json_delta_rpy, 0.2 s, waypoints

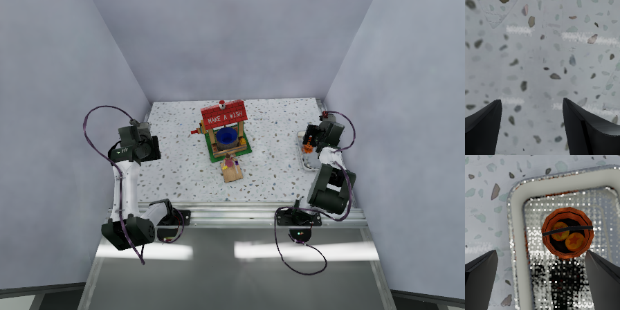R 369 -404 123, 85 -2 -52, -8 -99 -10, 73. L 236 355 201, 64 10 -76, 14 -99 -1, 49. Camera -208 -47 932, 51 5 -86, 1 -100 -5

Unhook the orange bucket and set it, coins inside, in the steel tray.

{"right": {"position": {"x": -59.0, "y": 24.0, "z": 21.3}, "rotation": {"roll": -0.9, "pitch": 15.5, "yaw": -2.7}}, "left": {"position": {"x": 0.1, "y": 0.0, "z": 0.2}, "rotation": {"roll": 0.0, "pitch": -0.1, "yaw": 0.0}}}
